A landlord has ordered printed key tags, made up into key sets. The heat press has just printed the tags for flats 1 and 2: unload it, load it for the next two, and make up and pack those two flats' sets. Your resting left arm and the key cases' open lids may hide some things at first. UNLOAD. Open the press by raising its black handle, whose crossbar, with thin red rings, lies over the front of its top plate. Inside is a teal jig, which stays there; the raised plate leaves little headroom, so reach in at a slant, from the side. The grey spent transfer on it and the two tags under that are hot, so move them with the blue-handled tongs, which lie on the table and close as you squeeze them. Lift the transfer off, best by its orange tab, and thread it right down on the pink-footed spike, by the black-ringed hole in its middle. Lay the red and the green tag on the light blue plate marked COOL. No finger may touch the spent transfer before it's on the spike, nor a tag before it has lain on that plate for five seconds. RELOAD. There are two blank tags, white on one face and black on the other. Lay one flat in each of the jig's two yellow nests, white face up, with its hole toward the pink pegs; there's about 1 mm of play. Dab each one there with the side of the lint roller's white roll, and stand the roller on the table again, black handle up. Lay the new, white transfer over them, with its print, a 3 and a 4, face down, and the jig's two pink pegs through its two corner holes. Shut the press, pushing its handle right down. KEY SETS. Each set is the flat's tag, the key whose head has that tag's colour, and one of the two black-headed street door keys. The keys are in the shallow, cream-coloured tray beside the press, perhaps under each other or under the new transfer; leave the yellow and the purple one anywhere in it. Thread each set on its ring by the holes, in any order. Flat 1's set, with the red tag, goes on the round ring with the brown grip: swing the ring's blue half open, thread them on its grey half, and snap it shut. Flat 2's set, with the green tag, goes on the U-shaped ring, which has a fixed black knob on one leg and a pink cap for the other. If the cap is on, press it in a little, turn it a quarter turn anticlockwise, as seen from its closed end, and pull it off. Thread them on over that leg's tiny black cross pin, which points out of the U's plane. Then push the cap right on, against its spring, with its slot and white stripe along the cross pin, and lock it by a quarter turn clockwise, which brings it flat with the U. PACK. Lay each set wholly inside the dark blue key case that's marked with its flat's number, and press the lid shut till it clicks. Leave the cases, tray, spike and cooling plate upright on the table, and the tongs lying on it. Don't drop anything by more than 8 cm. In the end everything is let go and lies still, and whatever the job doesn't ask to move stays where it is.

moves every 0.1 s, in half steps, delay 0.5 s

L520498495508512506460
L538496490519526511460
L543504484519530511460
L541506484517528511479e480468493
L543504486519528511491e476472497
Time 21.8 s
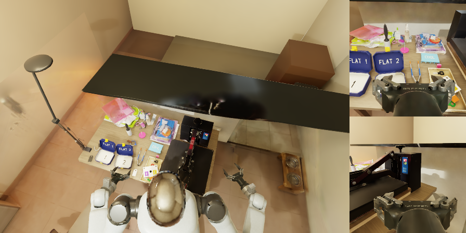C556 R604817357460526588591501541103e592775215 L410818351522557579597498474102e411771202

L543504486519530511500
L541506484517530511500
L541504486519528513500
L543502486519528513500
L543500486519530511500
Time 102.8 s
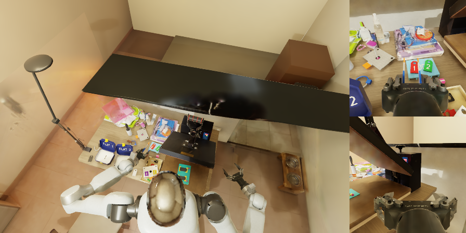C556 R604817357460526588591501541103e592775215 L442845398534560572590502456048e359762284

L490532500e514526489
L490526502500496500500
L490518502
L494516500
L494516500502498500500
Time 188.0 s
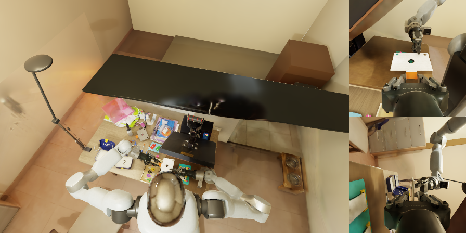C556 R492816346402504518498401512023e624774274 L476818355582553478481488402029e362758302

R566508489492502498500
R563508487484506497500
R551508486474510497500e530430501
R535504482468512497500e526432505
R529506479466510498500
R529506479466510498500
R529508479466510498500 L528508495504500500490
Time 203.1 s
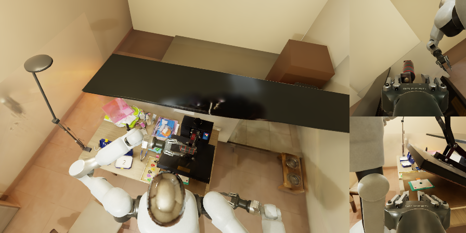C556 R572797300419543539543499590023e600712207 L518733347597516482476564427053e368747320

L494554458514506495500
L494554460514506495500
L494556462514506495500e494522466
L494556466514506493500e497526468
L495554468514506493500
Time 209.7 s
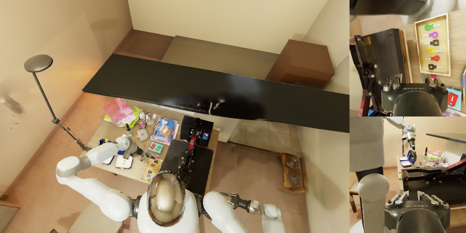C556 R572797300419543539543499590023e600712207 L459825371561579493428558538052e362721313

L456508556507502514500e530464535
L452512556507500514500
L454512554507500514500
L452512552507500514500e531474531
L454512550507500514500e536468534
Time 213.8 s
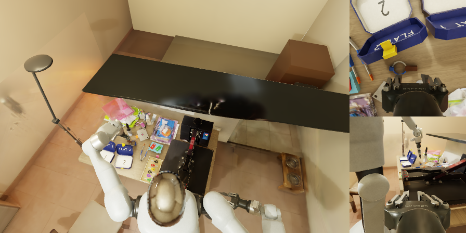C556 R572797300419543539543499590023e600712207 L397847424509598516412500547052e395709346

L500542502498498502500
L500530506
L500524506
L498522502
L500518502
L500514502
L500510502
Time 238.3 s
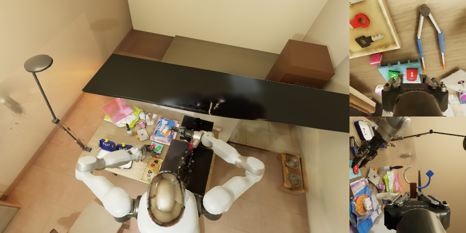C556 R494787419411515543493402520017e620749323 L454858410532579553415500552043e371746325

L492504498500498500489e496508492
L492504498498500502489
L492506498498500502489
L492506498
L494504498
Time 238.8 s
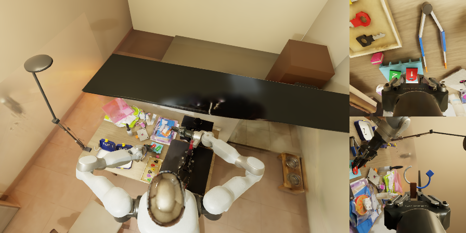C556 R494787419411515543493402520017e620749323 L455858410533579553415500553029e371746325

L494504498
L494504498
L494504498
L494504498
L494504498
L494504498
L494504498
L494504498
L494504498
L494504498
L494504498
L496474496
L496442496
L522406493502498496490
L548386488504498492490
L561384475504500490490
L559384473505500488490e481490473
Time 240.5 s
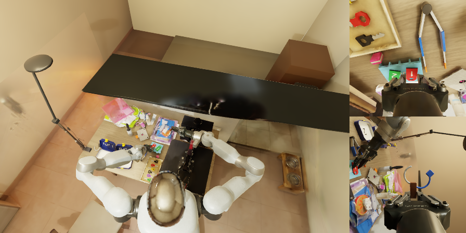C556 R494787419411515543493402520017e620749323 L454858410532579552415500552029e370746324

L559384473505500488490e483494475
L557386471504500490490
L559384471504500490490
L557380473506498490490
L555382472506500490490
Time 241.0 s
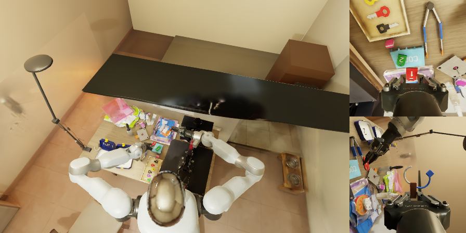C556 R494787419411515543493402520017e620749323 L458837406532579553413502549029e366740319

L555384472504500490490
L551384474504500492490e504492510
L555382472506500492490e509494516
L557398483506500490490
L558412495506502492490
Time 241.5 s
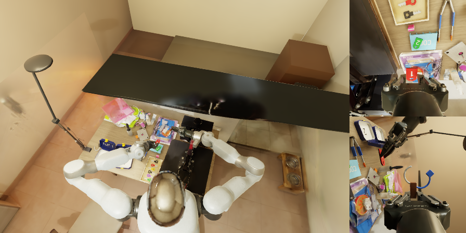C556 R494787419411515543493402520017e620749323 L470811398536576555412508546029e363736316

L538450510506500496490
L523478519
L511496518
L511494514
L513494511
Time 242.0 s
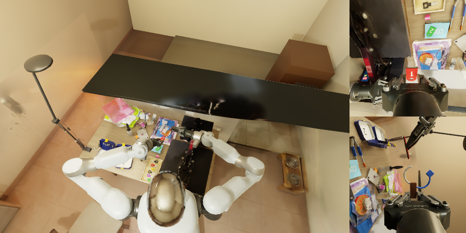C556 R494787419411515543493402520017e620749323 L481786393539573556411514544029e365733319

L515494511
L513494511
L510492510
L508492506
L508492502
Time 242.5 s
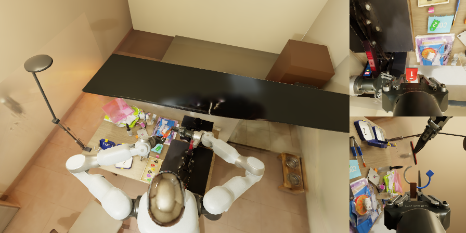C556 R494787419411515543493402520017e620749323 L484783396540572557411513544029e368732324

L508490500
L508490500
L508490500
L506492500
L504494500
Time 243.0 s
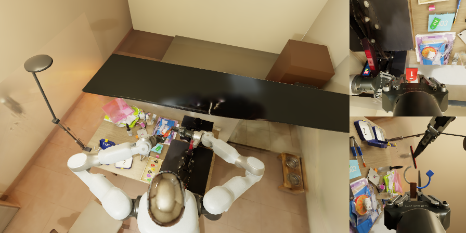C556 R494787419411515543493402520017e620749323 L486784398540572557411514544029e370733326

L504496498
hold
hold
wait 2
L500506500500496498490
L502512496500492498490
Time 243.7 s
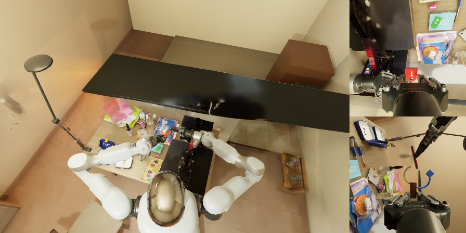C556 R494787419411515543493402520017e620749323 L486783398540571558412514545029e370733326

L504516494
L506514494
L502512500504500498490
L502512500506500498490
L498516494504498498490
L498514498506498496490
L500516496506498496490
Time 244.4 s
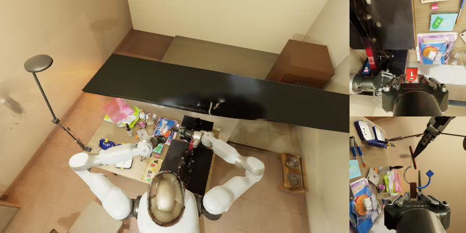C556 R494787419411515543493402520017e620749323 L487784398539570559410515542029e370734327

L500516496506498498490
L502516498512498495490
L500518498518498491490
L500522496518498491490
L500522496518496491490
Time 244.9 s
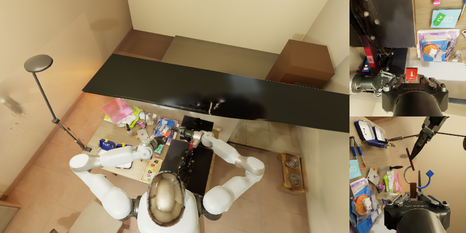C556 R494787419411515543493402520017e620749323 L488786398541565564410515542029e370736325

L502522498518496489490
L502522500518498491490
L498518500508498496490
L498518502508496496490e502526492
L500512506516496493490e504534492
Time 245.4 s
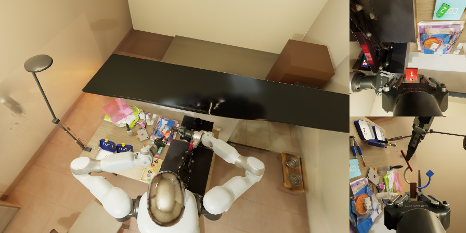C556 R495787420411515543493402520017e620749323 L488789399543551574410514542029e368742322

L502518502508498496490
L500518504510498496490
L502510508518498491490
L500518504510498496490
L498514502
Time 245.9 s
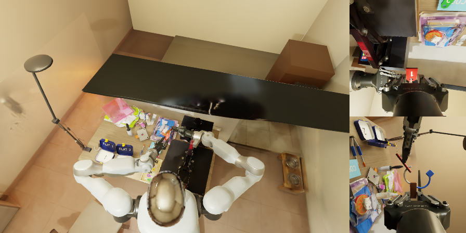C556 R495787420411515543493402519017e620749323 L489791400544536582410514542029e369748320

L498504500
L498504500
L498504500
L498504500
hold
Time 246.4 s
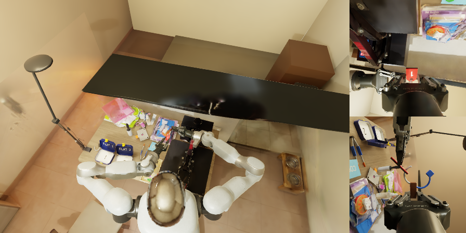C556 R495787420411515543493402519017e620749323 L490793401544526586410515542029e370754320

hold
hold
hold
L500500500500500500514
L500500500500500500513
L500500500500500500510
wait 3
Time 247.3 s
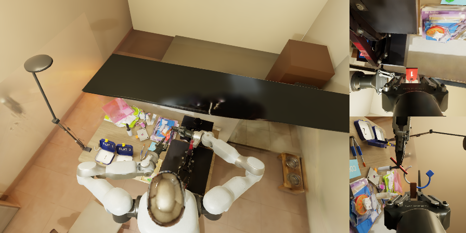C556 R495787420411515543493402519017e620749323 L490794401544526586410514542030e370754320

hold
L487496477
L476492451
L473506443496508506484
L478518449493518512484
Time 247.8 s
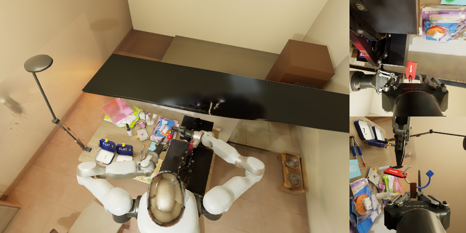C556 R495787420411515543493402519017e620749323 L490794401544526586410514542040e370754319

L477528469493522520488
L481534479491524524500
L479538485491524524500
L475540487491524524500
L473542487491524524500
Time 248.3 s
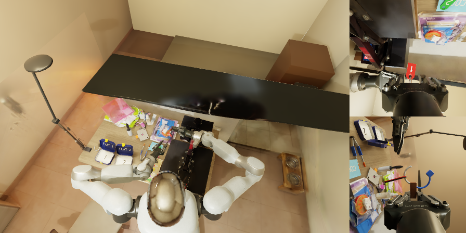C556 R495787420411515543493402519017e620749323 L486794393546527585411513544036e365751314

L473538489493524524500e489486470
L473540489493524524500e491490478
L473540489491524522500
L474538491491524524500
L474538491491524524500
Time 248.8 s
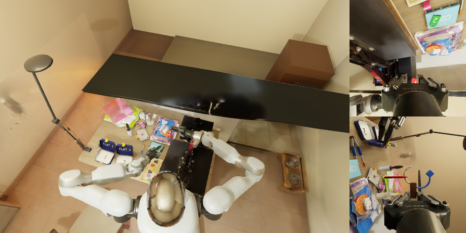C556 R495787420411515543493402519017e620749323 L481804386556545570422500563025e358741303

L475538489491526524500
L475540489491526524500
L477538489493524524500
L477540487491524524500
L479540485491526522500
